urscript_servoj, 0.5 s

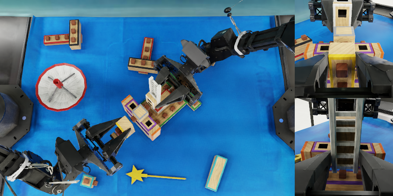R joints -29 27 31 106 80 -150, 30 -8 129, -68 74 -2, 74 68 2, 31. L joints -38 21 42 -80 -85 25, -45 75 138, 66 -75 0, -75 -66 2, 31. Camera -174 -5 791, 30 2 -95, 2 -100 -2
servoj([-0.5081, 0.4717, 0.5390, 1.8516, 1.3937, -2.6207]) # right
rq_move(143) # right
servoj([-0.6585, 0.3587, 0.7409, -1.4003, -1.4764, 0.4437]) # left
rq_move(142) # left

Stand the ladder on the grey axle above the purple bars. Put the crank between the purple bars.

servoj([-0.4865, 0.4738, 0.5272, 1.8588, 1.3878, -2.6122]) # right
rq_move(255) # right
rq_move(255) # left
